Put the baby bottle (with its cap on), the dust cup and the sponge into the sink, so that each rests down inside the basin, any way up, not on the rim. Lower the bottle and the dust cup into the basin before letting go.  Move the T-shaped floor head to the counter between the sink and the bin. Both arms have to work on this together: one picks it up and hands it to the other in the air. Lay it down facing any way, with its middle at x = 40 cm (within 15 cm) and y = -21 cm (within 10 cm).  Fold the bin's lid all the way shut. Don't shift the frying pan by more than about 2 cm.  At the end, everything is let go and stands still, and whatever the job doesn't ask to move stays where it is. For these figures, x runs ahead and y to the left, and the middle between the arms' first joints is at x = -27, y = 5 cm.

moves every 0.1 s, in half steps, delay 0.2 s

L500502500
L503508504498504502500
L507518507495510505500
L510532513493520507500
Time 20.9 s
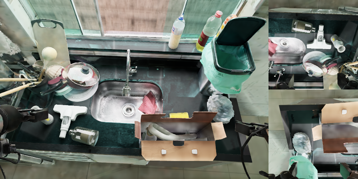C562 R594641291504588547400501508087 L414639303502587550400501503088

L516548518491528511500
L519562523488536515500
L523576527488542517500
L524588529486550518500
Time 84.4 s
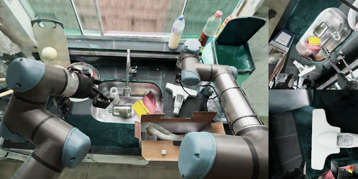C562 R562719380501600507471507405055 L473646324544585530444500583088

R571334479525490495500
R557370483521492497500
R559366483521492497500
R561362482521492497500
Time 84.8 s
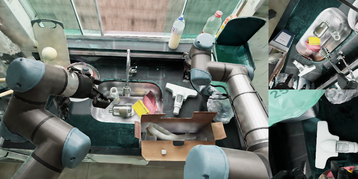C562 R569702378503599515474515405055 L473646324544585530444500583088

R567348482523492495500
R575336483525490495500
R558372487521492497500
R567370497523492497500
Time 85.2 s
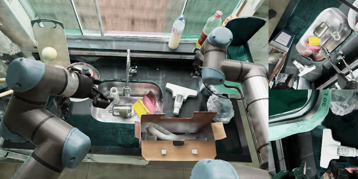C562 R577685376503597524478524406055 L473646324544585530444500583088

R574366506523492495500
R588360519527490495500
R601352531529490494500
R581386527523492495500
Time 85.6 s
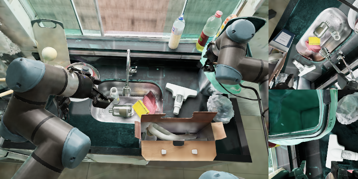C562 R585669376504594533481533408055 L473646324544585530444500583088

R590390540525492495500
R596392551525492495500
R610390567529490496500
R621388578529488494500
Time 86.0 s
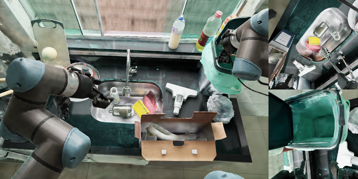C562 R595654380504590543485543411055 L473646324544585530444500583088

R597414563523492495500
R598414565523490495500
R602412568525492495500
R604412570525490495500
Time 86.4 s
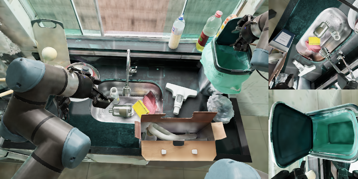C562 R608641388504585553490553416055 L473646324544585530444500583088

R602412568525492495500
R578434550519494496500
R552456533512496498500
R530476518506498499500
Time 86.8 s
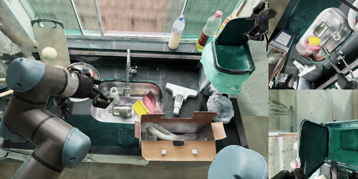C562 R619632395504580560493560420055 L473646324544585530444500583088

R515488510
R507496505
R504500502
hold
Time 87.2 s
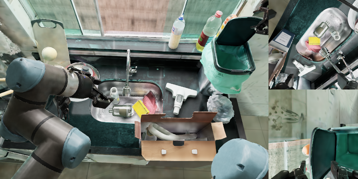C562 R625627399504577564495564424055 L473646324544585530444500583088

hold
hold
hold
hold
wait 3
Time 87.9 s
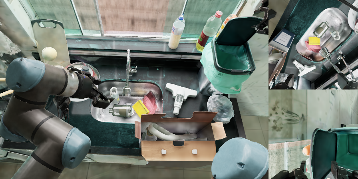C562 R625627400503577564495564424055 L473646324544585530444500583088

R498496498
R498496500
hold
hold
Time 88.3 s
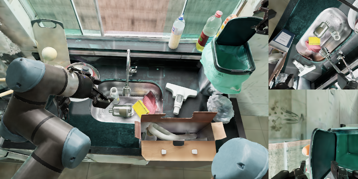C562 R625627400503577564495564423055 L473646324544585530444500583088

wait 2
R499508508
R498516516
R495526524
R494536528
R494538531500498500500
R494534528
